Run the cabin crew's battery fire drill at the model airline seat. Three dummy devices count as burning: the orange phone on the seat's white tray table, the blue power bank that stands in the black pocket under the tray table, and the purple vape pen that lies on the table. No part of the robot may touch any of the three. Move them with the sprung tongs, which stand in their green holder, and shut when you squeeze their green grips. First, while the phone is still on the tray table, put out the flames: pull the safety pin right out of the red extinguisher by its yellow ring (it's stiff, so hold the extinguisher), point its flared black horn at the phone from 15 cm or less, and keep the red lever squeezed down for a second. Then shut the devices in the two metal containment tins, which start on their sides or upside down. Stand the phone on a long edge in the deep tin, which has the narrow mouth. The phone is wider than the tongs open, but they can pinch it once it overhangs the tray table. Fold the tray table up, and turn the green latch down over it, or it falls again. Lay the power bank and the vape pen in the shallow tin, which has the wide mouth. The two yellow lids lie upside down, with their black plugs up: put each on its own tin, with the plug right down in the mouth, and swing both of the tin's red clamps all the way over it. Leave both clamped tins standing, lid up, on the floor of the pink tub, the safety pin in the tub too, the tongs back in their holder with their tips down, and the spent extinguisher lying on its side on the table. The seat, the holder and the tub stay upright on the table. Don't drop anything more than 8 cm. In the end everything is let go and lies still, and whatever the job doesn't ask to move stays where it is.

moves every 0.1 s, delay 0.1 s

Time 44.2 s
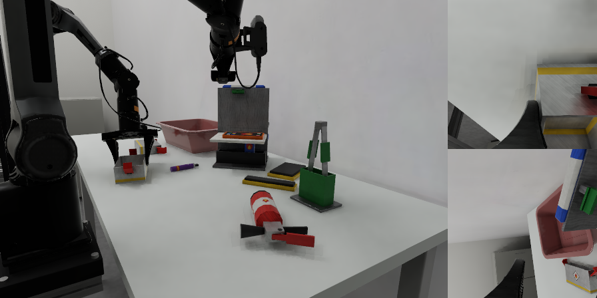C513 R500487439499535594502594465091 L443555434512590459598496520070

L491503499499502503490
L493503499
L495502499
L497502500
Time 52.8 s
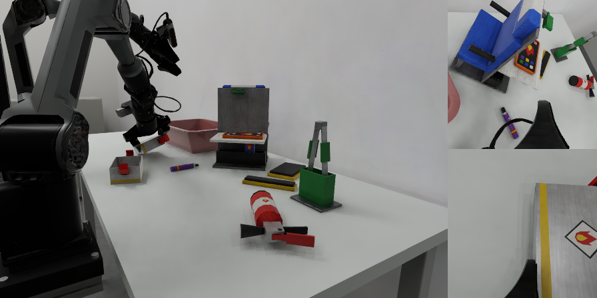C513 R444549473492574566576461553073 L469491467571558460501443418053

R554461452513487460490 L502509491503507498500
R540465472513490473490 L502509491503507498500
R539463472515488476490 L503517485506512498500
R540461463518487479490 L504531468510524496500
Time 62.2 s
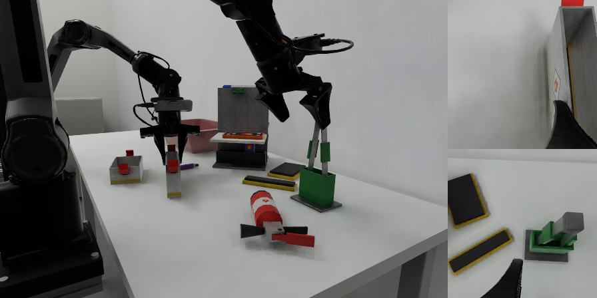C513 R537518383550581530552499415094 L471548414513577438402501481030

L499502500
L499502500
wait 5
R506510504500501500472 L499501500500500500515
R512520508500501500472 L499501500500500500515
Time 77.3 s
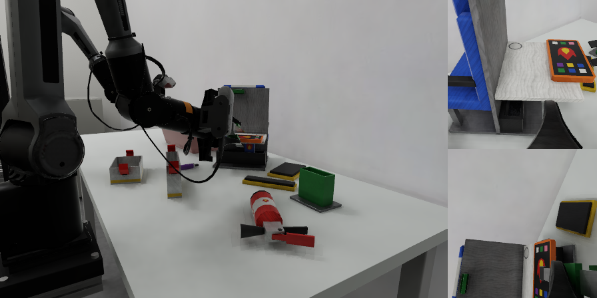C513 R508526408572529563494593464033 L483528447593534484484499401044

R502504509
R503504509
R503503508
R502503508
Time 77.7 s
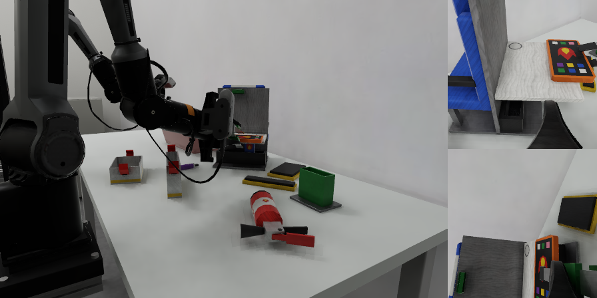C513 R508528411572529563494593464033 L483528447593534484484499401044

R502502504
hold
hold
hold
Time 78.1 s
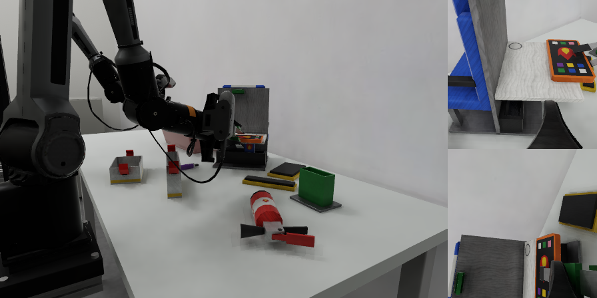C513 R509528413572529563493593464033 L483528447593534484484499401044

hold
hold
hold
hold
hold
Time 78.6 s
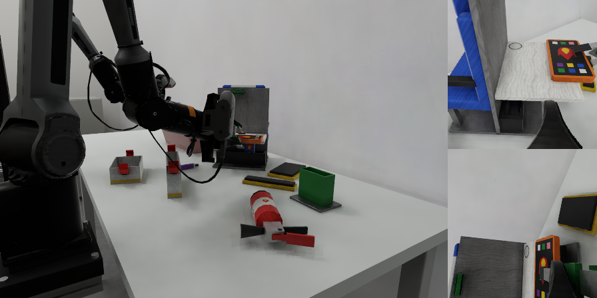C513 R509528413573529562493593464033 L483528447593534484484499401044

R500497501500500500467
R500493502500500500467
R499493502500500500477
R498496500498500501478
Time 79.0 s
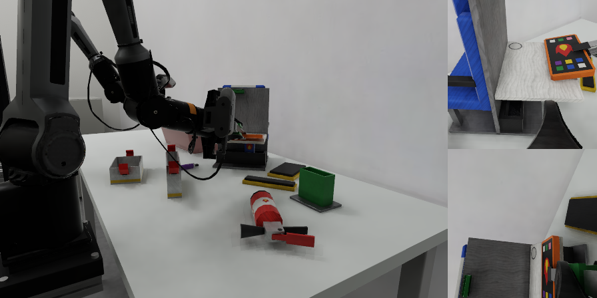C513 R510526414573526563495594466023 L483528447593534484484499401044

R498497500497500502478
R498496500497500502490
R498497500
R498498500
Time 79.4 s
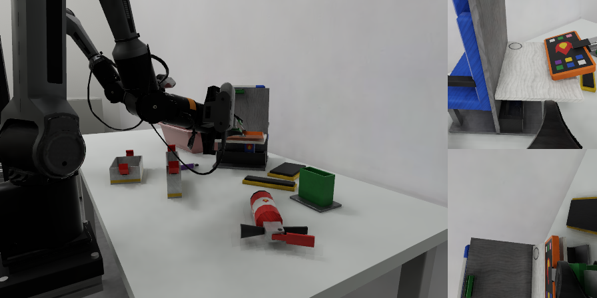C513 R510524414574528562494593465023 L483528447593534484484499401044

hold
hold
R497491492
R496483484499499501490
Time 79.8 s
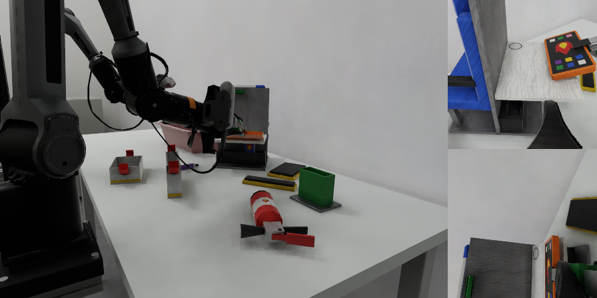C513 R510524414574528561494593464023 L483528447593534484484499401044

R488473481491493496490
R481467482482487492490
R472467491473477487490
R467470499468471484490
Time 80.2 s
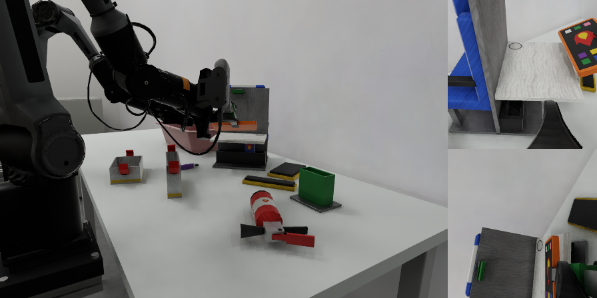C513 R504515410568533565501589453023 L483528447593534484484499401044

R469472504466467482490
R471473506466466481490
R476479502466466481490
R479484498465467481490
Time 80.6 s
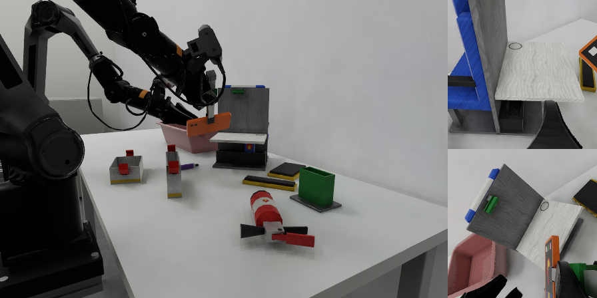C513 R493507412549549573538563432023 L483528447593534484484499401044

R476489496468464482490
R473492496471462484490
R469494498476458484490
R466496501480457486490
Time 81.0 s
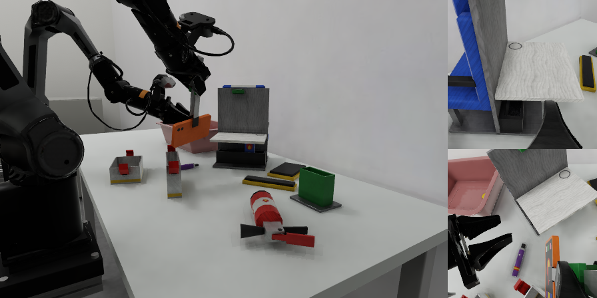C513 R484503411529566569576528441023 L483528447593534484484499401044

R469501501483455487490
R472505500484455488490
R477507499487458489490
R481507498490461490490
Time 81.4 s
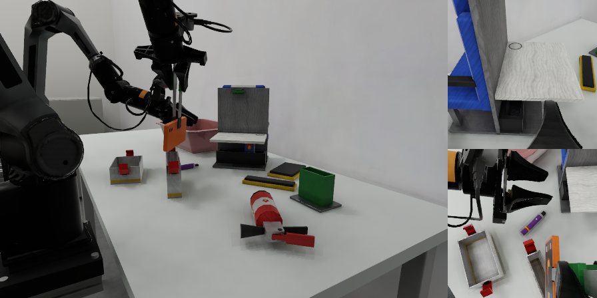C513 R475503410505577564599506484023 L483528447593534484484499401044

R488506497494471493490
R492504497496478496490
R496502498498488499490
R498501499499495500490
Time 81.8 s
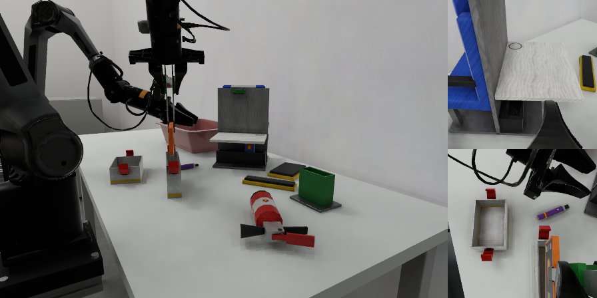C513 R471505409492581558598497518023 L483528447593534484484499401044

hold
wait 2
R499502498
R499504497501500501490
R499508497
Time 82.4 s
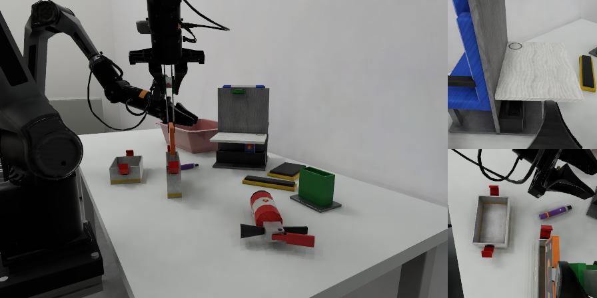C513 R471505409491581558598497521023 L483528447593534484484499401044

R499511497
R500513498
R501514499
R501517500
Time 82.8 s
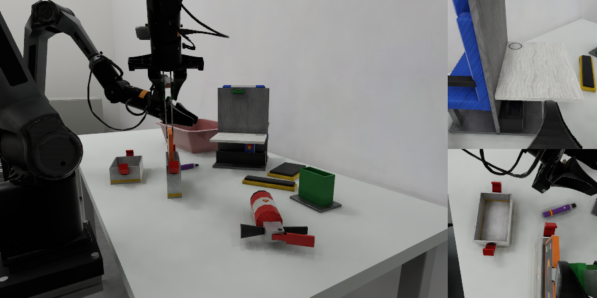C513 R470509408490581558598497522023 L483528447593534484484499401044

R501520500
R502523500
R501524500
R501524500
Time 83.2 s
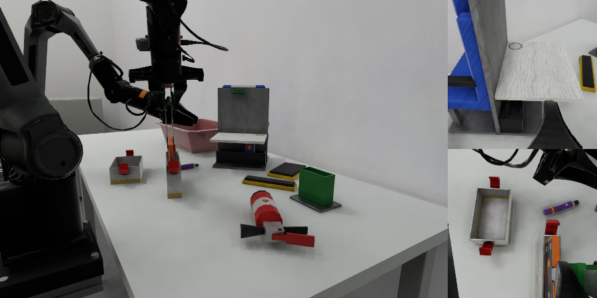C513 R470515409490581558598497522023 L483528447593534484484499401044

R501523500500500501490
R501522500
R502521500
R502518500
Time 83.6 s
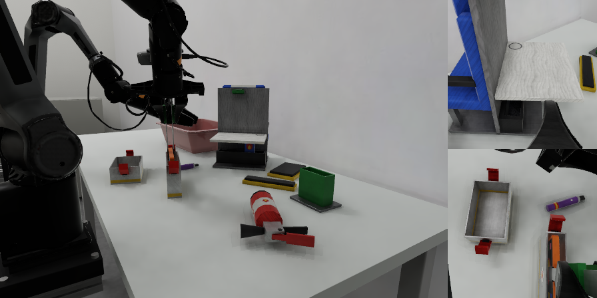C513 R470521409489580559597497523023 L483528447593534484484499401044

R502516500
R501511499
R500507498
R500505498
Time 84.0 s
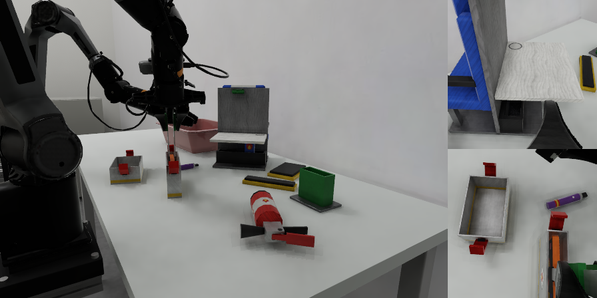C513 R471525409489580559597497523023 L483528447593534484484499401044

R500504498
R499504498
R499504497
R499503498
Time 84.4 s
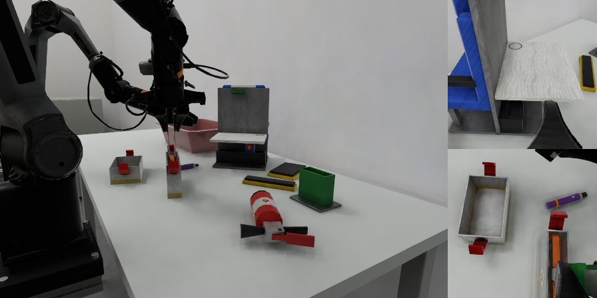C513 R471526409489580559597497522023 L483528447593534484484499401044

R500502499
hold
hold
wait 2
R500500500500500500514 L505512501491497501460
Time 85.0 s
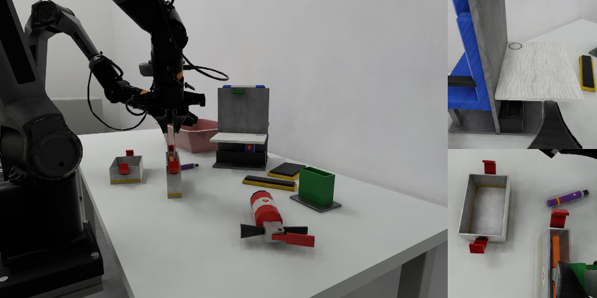C513 R471526409489580559598497522023 L483528447593534484484499401044

L510524501482495502460
R500488500500501499496 L517539502470493503473
R500477500500501499487 L521547502464492504493
R508466506503506489493 L519539501468493503500
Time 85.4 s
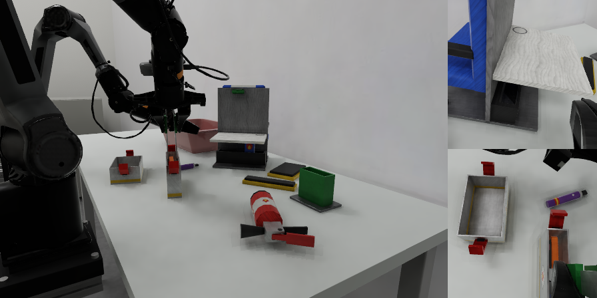C513 R471525409490580559598497520027 L486536447593533483490478403000

R515460512506510479500 L515528500475495502500
R522457523516513471500 L509514500486497500500
R527454532525514467500 L506506500493499500500
R531447537535514472507 L504502500
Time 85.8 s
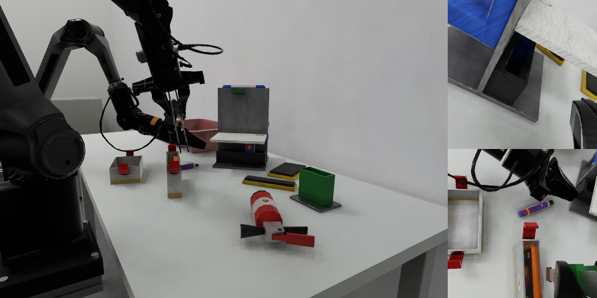C513 R475516413513576564597476508025 L490545447593531481498454411000

R532443539540513479500 L503502500
R536445533539511487500 L502503500
R527458526531505495500 L502503500
R527461528533500500500 L502502500
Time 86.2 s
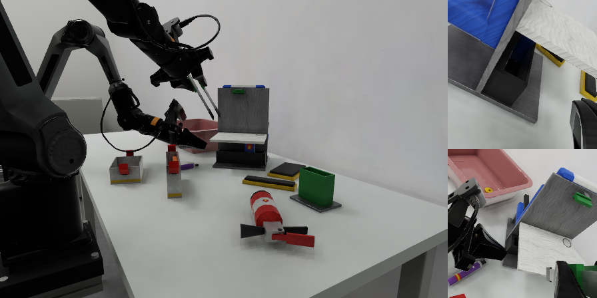C513 R487502425540541582588458478025 L490545447593530481498452412000

R524464533533495503500
R521463538533492504500
R513467534527490503500
R506472528521490502500
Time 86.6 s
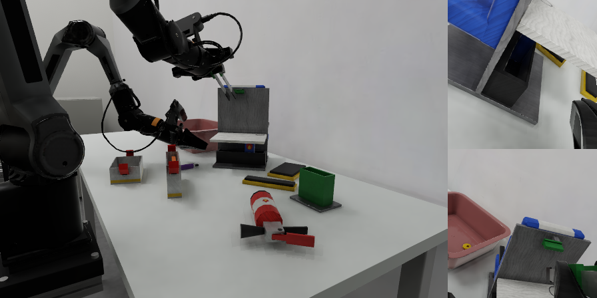C513 R497495434539517590589469467025 L491545447593530481497452412000

R501481517513493501500
R498487509507495499500
R497489504503497498500
R497491503502498498500
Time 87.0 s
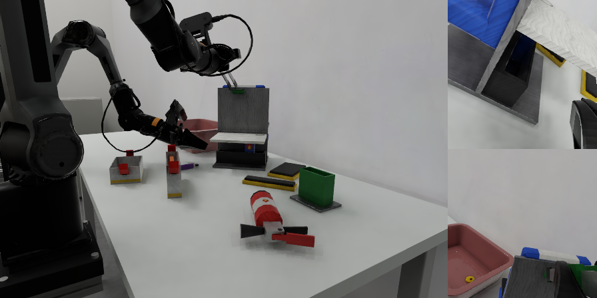C513 R499490441533503594592478468025 L491545447593530481497452412000

R497491503502498498500
R497491502502498498500
R497493502
R497495501
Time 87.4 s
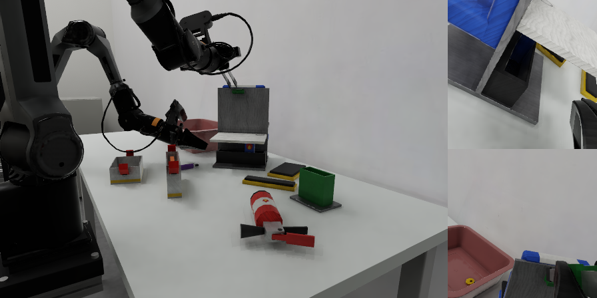C513 R499489441532502595592477469025 L491545447593530481497452412000

R499496500
R499498500
R499498500
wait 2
R500499500500500500490 L510502498
L520503496
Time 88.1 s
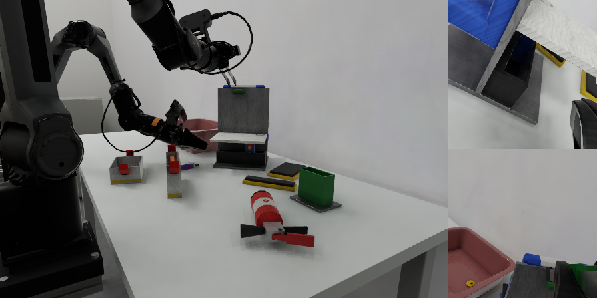C513 R499488441531501595592477470023 L491545447593530481497452412000

R500499500500500500478 L525499493
R500500500500500500480 L525494491
R500500500500500500481 L515480490
R500500500500500500481 L506467491
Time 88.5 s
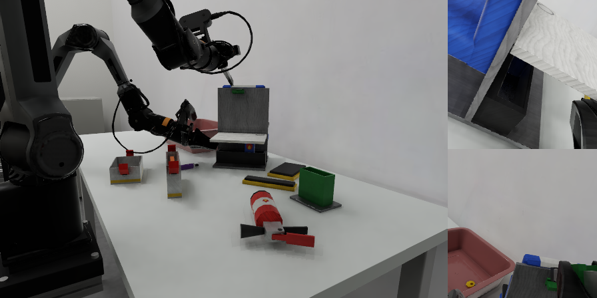C513 R499488442531501595592477470020 L498545446593530481497453412000

L502456498
L503446503499500497500
L505447512499500496500
L505451520
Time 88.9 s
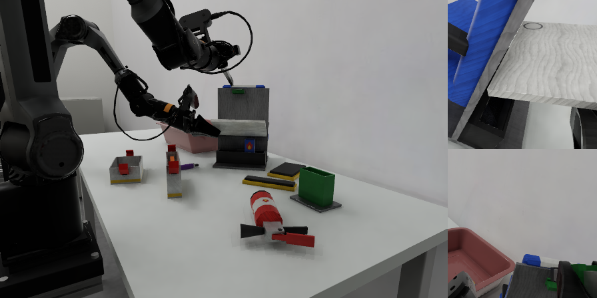C513 R499488442531501595592477470020 L500534446593532481499452412000

L505461526
L505469527
L503478521
L502484516
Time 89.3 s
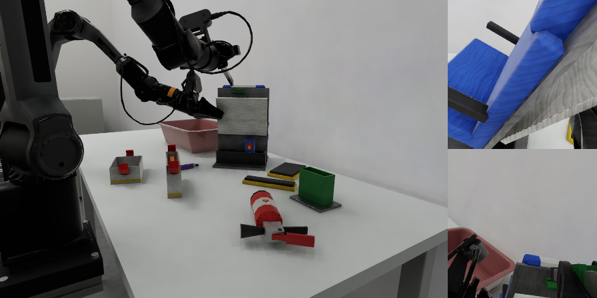C513 R499488442531501595592477470020 L502524454593531481498452412000

L501489509
L500491504
L500492501
L500492500
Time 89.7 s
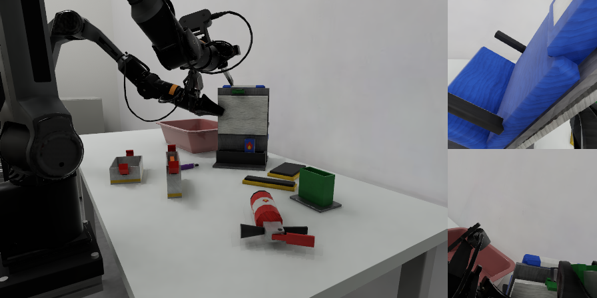C513 R499488442531501595592477470020 L503522457593531481498452412000

L500492500
L500492500
L500493500
L500495500
